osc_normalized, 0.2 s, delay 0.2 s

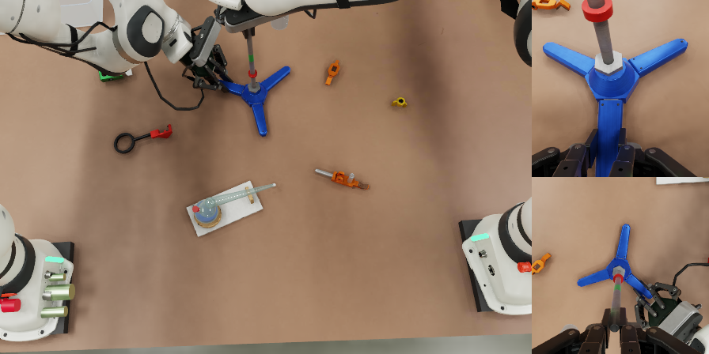R 445 12 264, 2 1 -100, -33 94 0, 13. L 468 83 17, -23 -55 -81, -93 38 0, 26. Camera -185 -6 1067, 34 0 -94, -5 -100 -2

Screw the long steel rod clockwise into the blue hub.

[-0.001, 0.001, -0.002, 0.006, -0.004, -0.640, 0.99, 0.000, 0.000, 0.000, 0.000, 0.000, 0.000, 0.99]
